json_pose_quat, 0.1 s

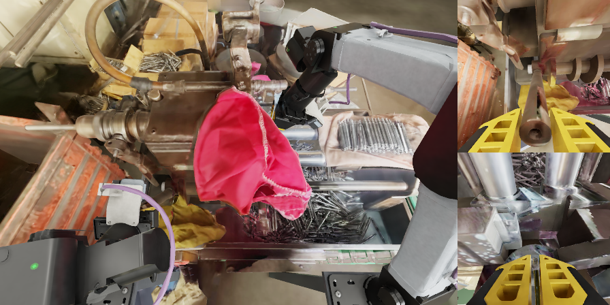R 388 -116 77, -4 36 -93, -100 0 4, 5. L 149 191 83, 67 3 -75, -2 -100 -7, 26. Camera 48 1 539, 48 1 -88, 1 -100 -1
{"right": {"position": [0.388, -0.116, 0.077], "rotation": [0.114, -0.691, 0.699, 0.141], "gripper": 0.005}, "left": {"position": [0.149, 0.191, 0.083], "rotation": [0.026, -0.934, 0.023, -0.356], "gripper": 0.026}}

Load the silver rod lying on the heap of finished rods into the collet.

{"right": {"rotation": [0.114, -0.692, 0.699, 0.140], "gripper": 0.001}, "left": {"position": [0.149, 0.191, 0.082], "rotation": [0.026, -0.934, 0.022, -0.356], "gripper": 0.000}}
